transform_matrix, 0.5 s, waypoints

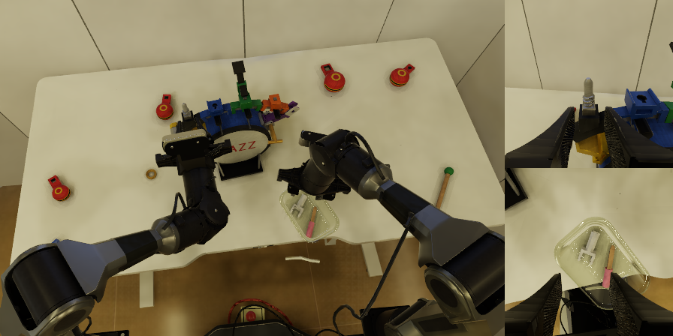R 281 -149 121, 7 8 -99, -24 -97 -10, 47. L 401 87 226, 97 16 -17, 16 -99 0, 29. Camera -7 -15 868, 43 -3 -90, -7 -100 -1
right matrix: 0.968 -0.238 0.074 0.281 -0.244 -0.966 0.082 -0.149 0.052 -0.097 -0.994 0.121; gripper: 0.047
left matrix: 0.167 0.160 0.973 0.401 0.026 -0.987 0.158 0.087 0.986 -0.001 -0.169 0.226; gripper: 0.029

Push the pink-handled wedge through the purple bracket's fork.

right matrix: 0.939 -0.327 -0.104 0.249 -0.322 -0.945 0.058 -0.163 -0.117 -0.021 -0.993 0.085
left matrix: 0.167 0.160 0.973 0.400 0.026 -0.987 0.158 0.086 0.986 -0.001 -0.169 0.226
